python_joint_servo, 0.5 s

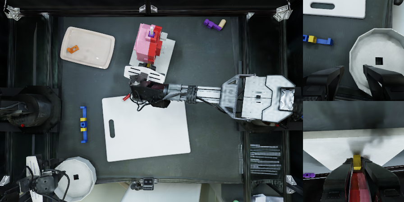R joints -8 38 -11 -36 71 -66, 185 -2 34, 53 -13 -84, 27 96 2, 11. L joints -77 -11 48 29 55 -105, -217 333 82, 6 -40 -92, -99 -17 1, 36. Camera 15 -8 701, 3 -1 -100, 0 -100 1
right.servo_j([-0.146, 0.669, -0.200, -0.620, 1.232, -1.153])
right.gripper.move(0.011)
left.servo_j([-1.339, -0.200, 0.831, 0.511, 0.961, -1.827])
left.gripper.move(0.036)

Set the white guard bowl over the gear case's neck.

right.servo_j([-0.111, 0.678, -0.221, -0.614, 1.266, -1.132])
right.gripper.move(0.025)
left.servo_j([-1.286, -0.134, 0.894, 0.568, 0.837, -1.867])
left.gripper.move(0.037)
